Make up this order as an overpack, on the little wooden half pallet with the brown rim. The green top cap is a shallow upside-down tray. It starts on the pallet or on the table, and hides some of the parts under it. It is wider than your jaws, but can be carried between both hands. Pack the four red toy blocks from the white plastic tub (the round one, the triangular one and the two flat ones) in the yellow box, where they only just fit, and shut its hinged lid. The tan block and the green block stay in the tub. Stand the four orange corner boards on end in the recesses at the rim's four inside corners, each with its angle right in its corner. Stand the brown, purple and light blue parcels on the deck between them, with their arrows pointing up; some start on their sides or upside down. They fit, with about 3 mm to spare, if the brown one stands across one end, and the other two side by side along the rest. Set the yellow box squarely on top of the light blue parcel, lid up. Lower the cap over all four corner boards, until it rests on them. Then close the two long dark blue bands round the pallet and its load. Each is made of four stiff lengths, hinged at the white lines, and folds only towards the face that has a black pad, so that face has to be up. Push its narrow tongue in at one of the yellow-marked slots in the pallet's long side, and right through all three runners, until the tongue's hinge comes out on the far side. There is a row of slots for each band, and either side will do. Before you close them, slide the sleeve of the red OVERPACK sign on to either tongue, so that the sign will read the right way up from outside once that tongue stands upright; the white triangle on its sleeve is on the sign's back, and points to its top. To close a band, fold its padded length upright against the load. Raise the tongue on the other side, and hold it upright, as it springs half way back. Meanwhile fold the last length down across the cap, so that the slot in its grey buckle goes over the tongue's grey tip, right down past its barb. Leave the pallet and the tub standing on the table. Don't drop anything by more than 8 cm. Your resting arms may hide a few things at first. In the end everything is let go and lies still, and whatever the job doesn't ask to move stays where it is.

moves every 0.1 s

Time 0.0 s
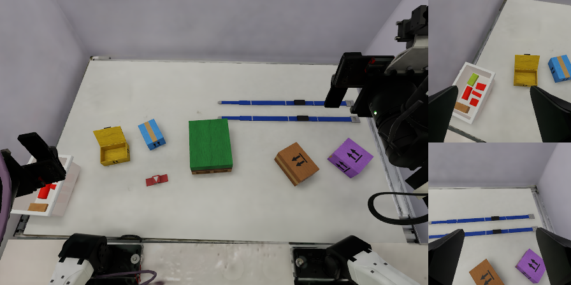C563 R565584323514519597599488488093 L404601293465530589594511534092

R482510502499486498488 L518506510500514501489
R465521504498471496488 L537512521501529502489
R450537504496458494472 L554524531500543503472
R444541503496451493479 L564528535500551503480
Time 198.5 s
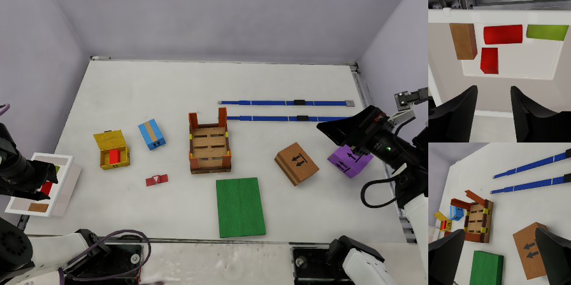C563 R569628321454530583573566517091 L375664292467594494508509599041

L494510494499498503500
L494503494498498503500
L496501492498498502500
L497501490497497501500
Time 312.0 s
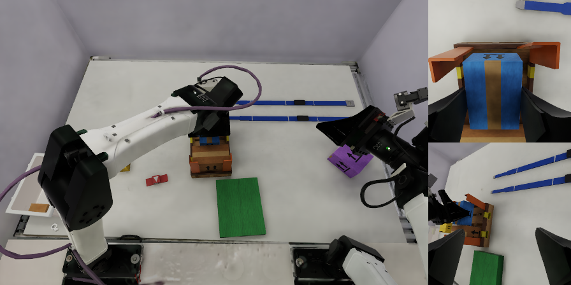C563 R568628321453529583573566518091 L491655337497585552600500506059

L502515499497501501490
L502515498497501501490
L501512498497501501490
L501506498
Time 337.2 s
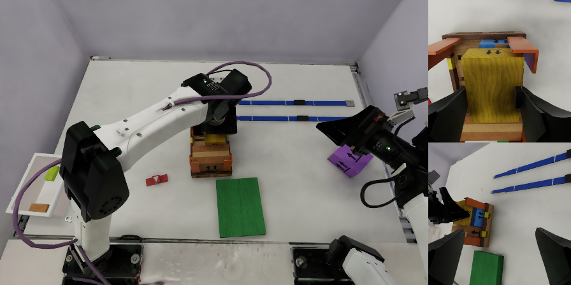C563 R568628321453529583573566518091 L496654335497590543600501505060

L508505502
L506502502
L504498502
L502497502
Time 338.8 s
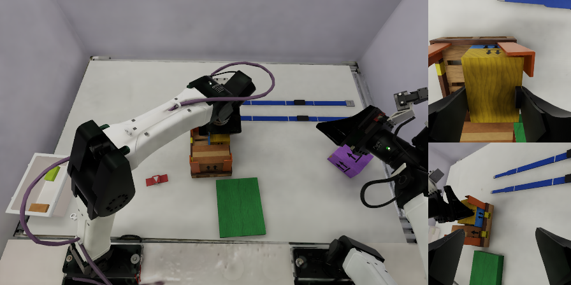C563 R568628321453529583573566518091 L499655337499590545600499506060

L495505495497500502490
L495505495497500502490
L495505495497500502490
L495505496498500502490
L496505496
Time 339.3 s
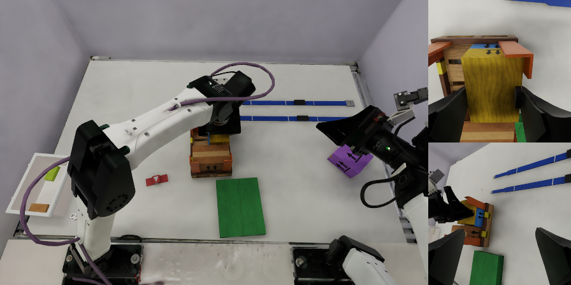C563 R568628321453529583573566518091 L499656336498590544600499506060

L497505497
L497504497
L497504497
L497504497
L498504498
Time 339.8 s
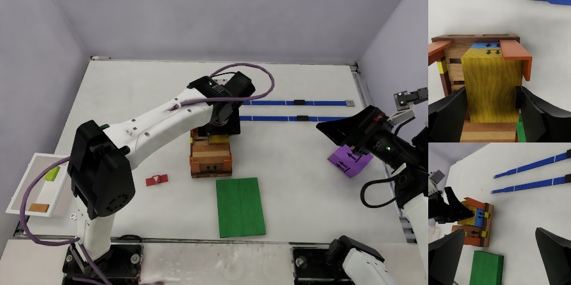C563 R568628321453529583573566518091 L498656336497590543600500506060

L498503498
L499502499
L499502499
L500500500
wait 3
R503515494489491488500 L500500500500500500517
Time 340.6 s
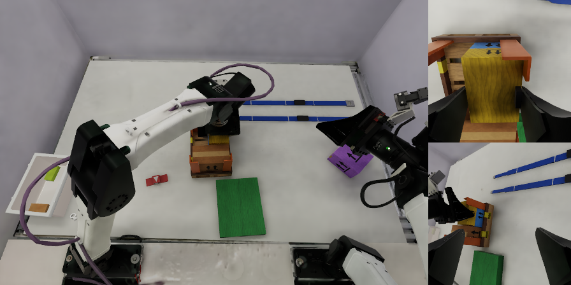C563 R568628321453530583573565518091 L498656336497590543600500506060

R507529489479481476500 L500500500500500500517
R516534490471475466500 L498496497500500500515
R523540490466472461500 L496492494499500501500
R525543485464472459500 L495480488
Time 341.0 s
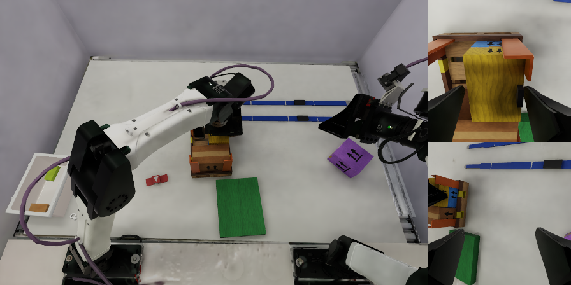C563 R575635325451561563585548519091 L497657335496591542600502506076

R528537482465471458500 L495468482499499501500
R532531483466471457500 L502450488503501497500
R535529485466471457500 L511432496508502492500
R537528486465472457500 L495430505517505479505
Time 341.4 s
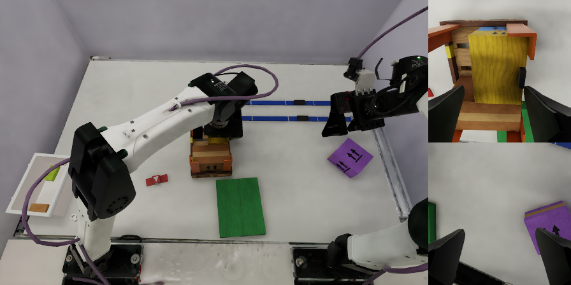C563 R583643327469590529592521533091 L497651331495591540600503505076

R538524487465472457500 L476438508523508469505
R539521489465473457500 L447448498526510466509
R540518491465473457500 L435446505531509464506
R535521495467477461500 L438447509535510464510
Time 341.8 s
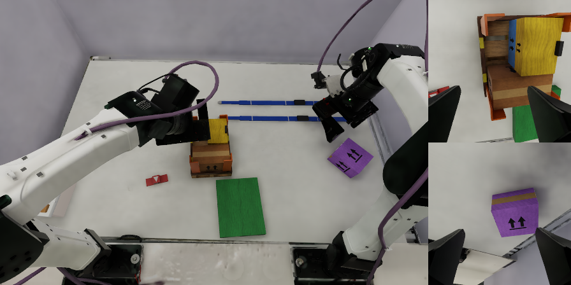C563 R591652331501600497585501553091 L475642325518583553597477503086

R531525499469480466500 L441451505536513466506
R523529495473486476500 L442453501536515468506
R518530489476491484500 L441453498537516470500
R512516486482495490500 L440454496536514472500
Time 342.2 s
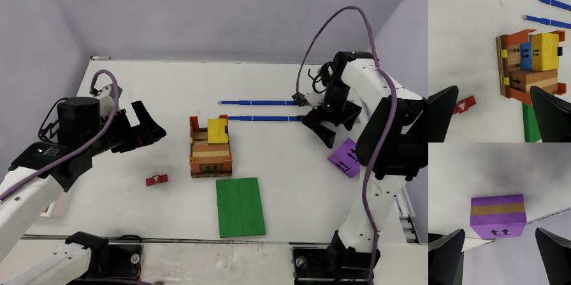C563 R596664333522594475578498563091 L448636324538559572586449496092

R508501487488496494500 L440456494535513474500
R506491489492497495500 L446466499527506483500
R505488490494497496500 L450475503519501490500
R504488490494497497500 L476479504514503496500
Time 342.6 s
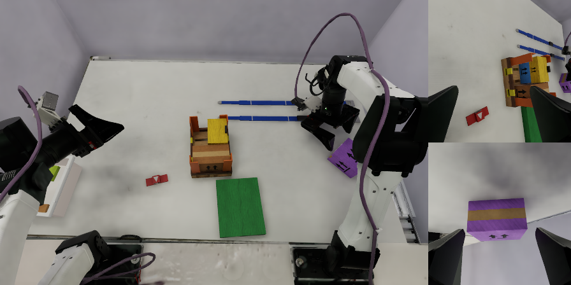C563 R597666332524593472577499564091 L426632324540538584575434494092

R504489490494498497500 L493483504512506499500
R504490490494498497500 L503484503510508502500
R503492492495499498500 L505485502510507502500
R501495493497499499500 L504487502508506503500
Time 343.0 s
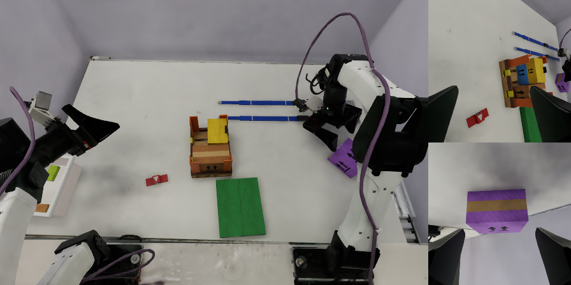C563 R598664331526591469576500565091 L425631325542535584573432491092

R500498496 L503488502508505503500
L502490502507504503500
L501492502505503502500
L500494501503501501500
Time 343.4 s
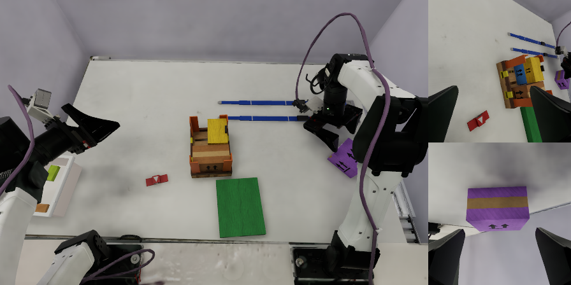C563 R598663330527591468576500565091 L426628325545530584574434484092

L499497500
L498498500
L498499500
hold
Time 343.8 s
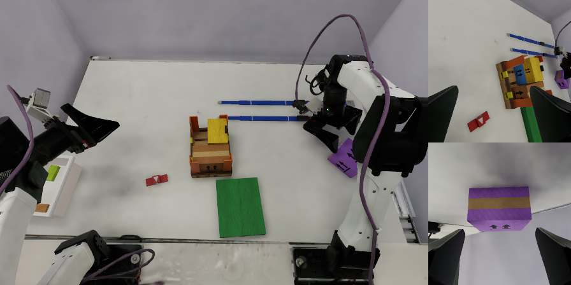C563 R598664329527590467576501565091 L425628325546530584574434483092

R499499502
R499498503
R499498503
R500498503
R500498502
R500499502
hold
